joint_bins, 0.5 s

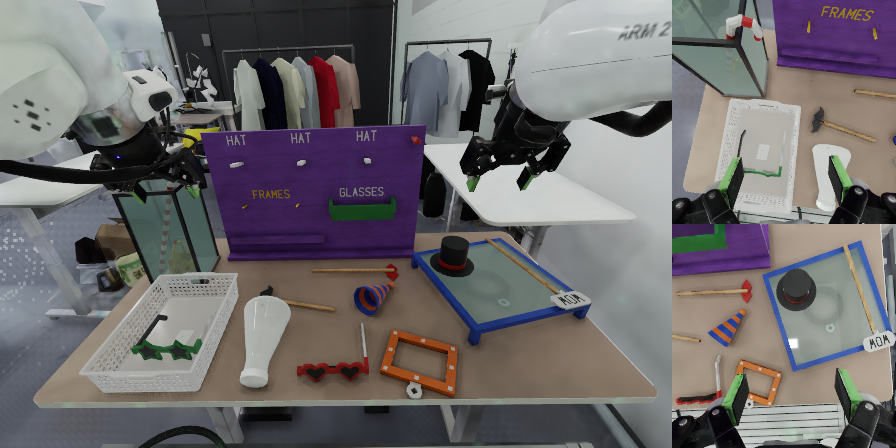R joints 4 -40 12 -135 2 119 16, 430 -292 347, 42 0 -91, -1 -100 0, 81. L joints -2 -46 -15 -140 2 126 -23, 423 295 351, 52 7 -85, 13 -99 0, 81. Camera -74 -17 558, 88 2 -48, 1 -100 -4

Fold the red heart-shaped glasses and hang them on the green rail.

135 123 123 120 143 135 129 100 103 132 132 117 123 130 166 94
